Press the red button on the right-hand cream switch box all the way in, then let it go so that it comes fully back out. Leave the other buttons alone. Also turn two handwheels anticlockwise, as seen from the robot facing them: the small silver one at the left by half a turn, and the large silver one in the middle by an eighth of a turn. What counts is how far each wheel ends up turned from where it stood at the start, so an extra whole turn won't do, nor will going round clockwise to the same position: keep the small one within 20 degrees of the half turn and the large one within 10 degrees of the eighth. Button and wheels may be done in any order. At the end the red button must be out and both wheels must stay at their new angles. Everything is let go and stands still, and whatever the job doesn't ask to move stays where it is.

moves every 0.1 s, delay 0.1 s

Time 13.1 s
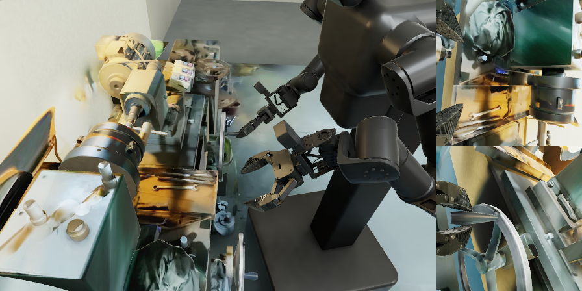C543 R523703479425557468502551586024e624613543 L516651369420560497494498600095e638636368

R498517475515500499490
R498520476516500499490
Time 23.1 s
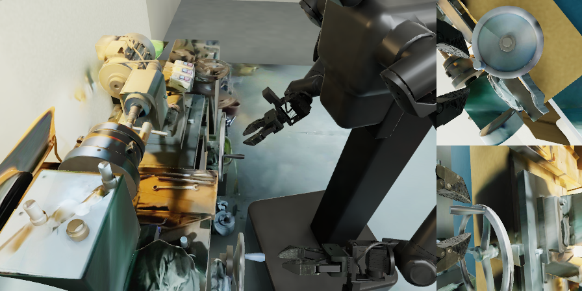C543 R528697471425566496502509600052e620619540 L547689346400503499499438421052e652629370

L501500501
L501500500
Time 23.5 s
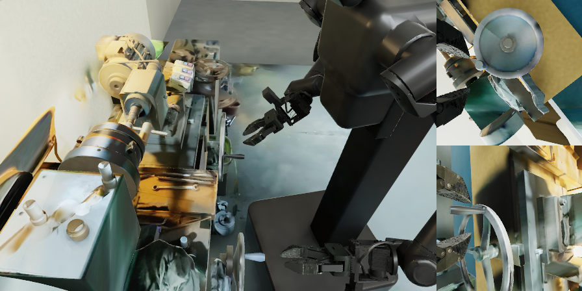C543 R528697471425566496502509600052e620619540 L548689346400504499498439421052e653628370

hold
hold
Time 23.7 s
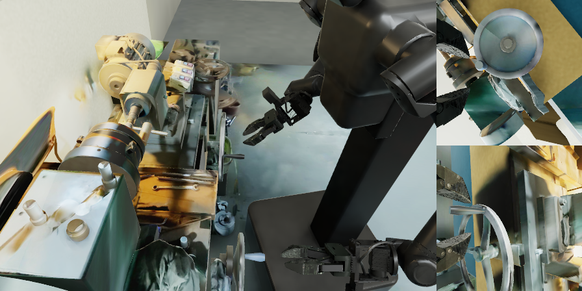C543 R528697471425566496502509600052e620619540 L548689346400504499498439421052e653627370

hold
hold
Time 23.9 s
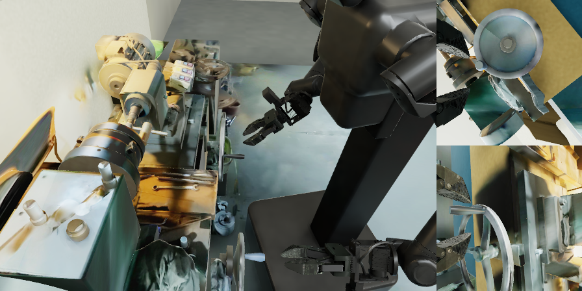C543 R528697471425566496502509600052e620619540 L548689346400504499498439421052e653627370

hold
hold
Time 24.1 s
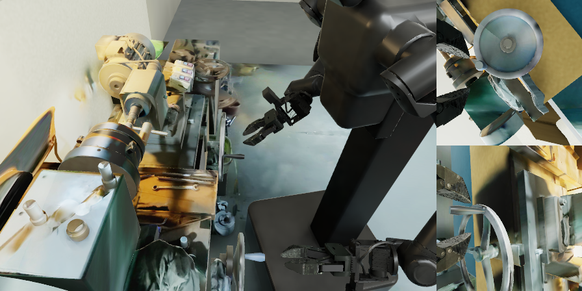C543 R528697471425566496502509600052e620619540 L548689346400504499498438421052e653627370

hold
hold
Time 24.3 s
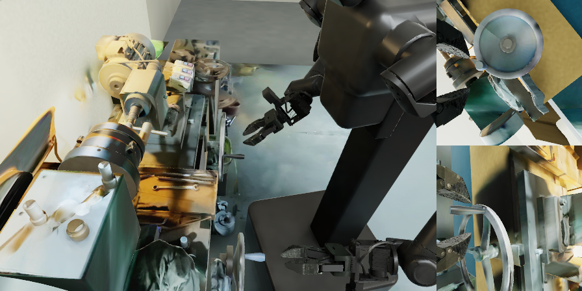C543 R528697471425566496502509600052e620619540 L548689346400504499498438421052e653627370

hold
hold
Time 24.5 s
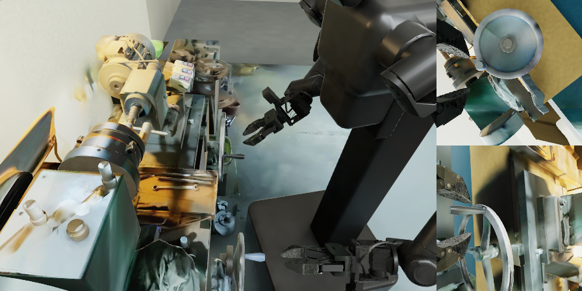C543 R528697471425566496502509600052e620619540 L548689346400504499498438421052e653627370

done
